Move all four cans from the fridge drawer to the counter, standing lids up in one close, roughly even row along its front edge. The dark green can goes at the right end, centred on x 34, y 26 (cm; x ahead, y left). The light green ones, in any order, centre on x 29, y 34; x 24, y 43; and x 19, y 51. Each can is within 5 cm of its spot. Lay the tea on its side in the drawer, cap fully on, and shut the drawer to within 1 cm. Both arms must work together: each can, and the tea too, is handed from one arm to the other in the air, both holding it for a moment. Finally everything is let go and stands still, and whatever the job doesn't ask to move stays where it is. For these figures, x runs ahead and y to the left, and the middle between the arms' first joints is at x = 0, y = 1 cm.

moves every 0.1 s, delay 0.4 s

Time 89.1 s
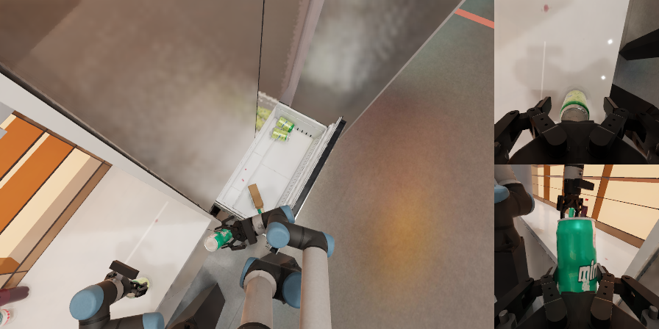C572 R470751256409531471465481591056 L394755221501600508590503457085

L615461544517535494500
L623459533516535492500
L599467523513528493500
L601466514512528493500
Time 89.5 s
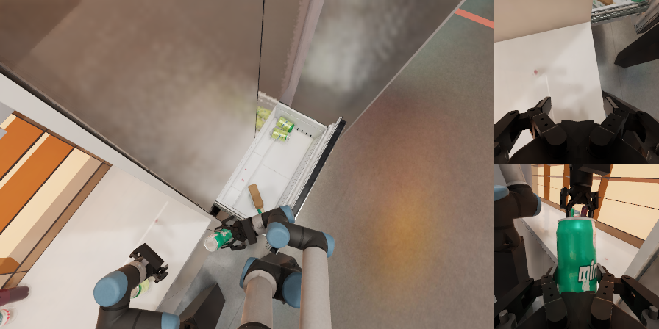C572 R470751256409531471465480591056 L417747240508597522573509433085

L591468507511525493500
L576473503509521494500
L554480501506515495500
L534486500504509497500
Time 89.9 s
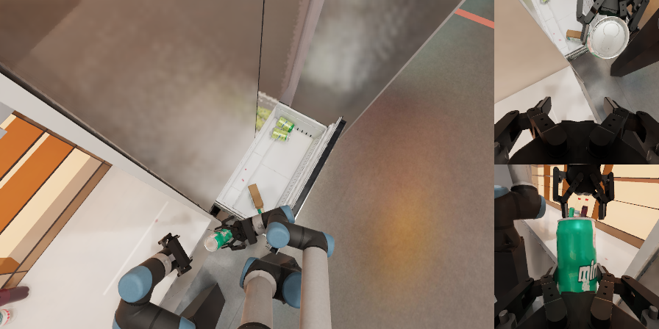C572 R470751256409531471465480591056 L444738249520593530553515417085

L519491500503505498500
L510494501502502499500
L506495501
L503496501
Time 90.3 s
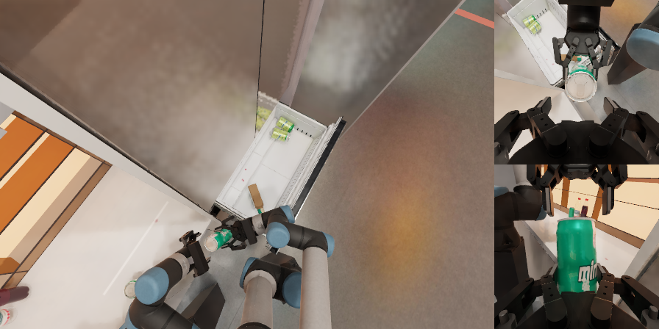C572 R470751256409531471464480591056 L462733250530590532539519410085

L502496501
L501497501
L500498501
hold
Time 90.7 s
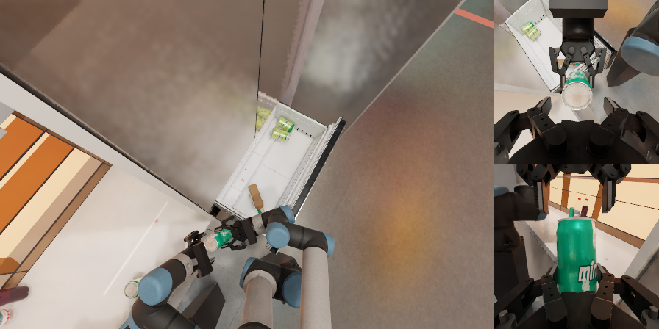C572 R470751256409531471464480591056 L465732250532589532536520409085

hold
hold
hold
L504512504
